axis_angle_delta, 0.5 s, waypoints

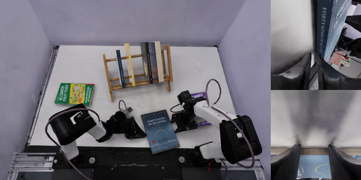R 169 -208 12, -1 4 -100, -97 -25 0, 50. L 129 -35 14, 17 -84 -52, 12 -51 85, 11. Camera -157 14 953, 51 -1 -86, -1 -100 0

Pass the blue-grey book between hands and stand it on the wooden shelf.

right position: -0.4 1.4 -0.4; rotation: 0.93 0.31 -0.18 3.3; gripper: 5.0
left position: 0.5 -0.3 1.4; rotation: -0.82 -0.40 0.42 3.8; gripper: 4.3
